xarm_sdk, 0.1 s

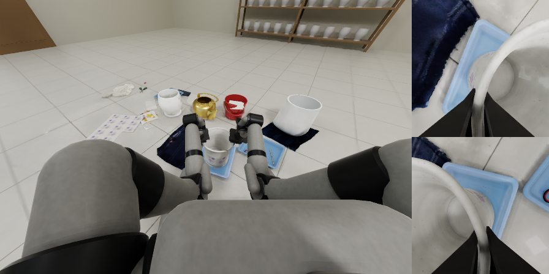R 585 -92 165, 37 24 -90, -5 -96 -27, 9. L 585 78 166, 37 -23 -90, 6 -96 27, 9. Base. Camera 63 61 742, 69 0 -72, 0 -100 0
right.set_servo_cartesian([585.0, -92.5, 165.1, -163.1, -19.8, -9.1])
right.set_gripper_position(86)
left.set_servo_cartesian([584.9, 78.1, 165.6, 163.5, -19.9, 9.1])
left.set_gripper_position(87)
base.move(0.0, 0.0, 0.0)

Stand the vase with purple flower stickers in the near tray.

right.set_servo_cartesian([584.6, -94.3, 163.7, -163.5, -19.5, -9.1])
right.set_gripper_position(0)
left.set_servo_cartesian([585.4, 77.3, 165.1, 163.1, -20.0, 9.2])
left.set_gripper_position(0)
